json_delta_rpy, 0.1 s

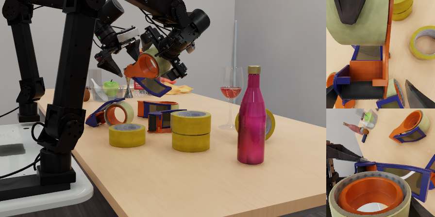R 335 -27 221, -5 90 -43, 47 -36 -80, 85. L 288 58 201, 46 -41 -79, -87 -39 -31, 88. Camera -103 -1048 288, 41 89 -18, 91 -42 0

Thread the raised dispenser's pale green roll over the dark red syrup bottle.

{"right": {"position": {"x": 0.3, "y": 0.0, "z": 0.1}, "grip": 0.50}, "left": {"position": {"x": -0.6, "y": 0.0, "z": -0.4}, "rotation": {"roll": 0.0, "pitch": 0.2, "yaw": 0.0}}}
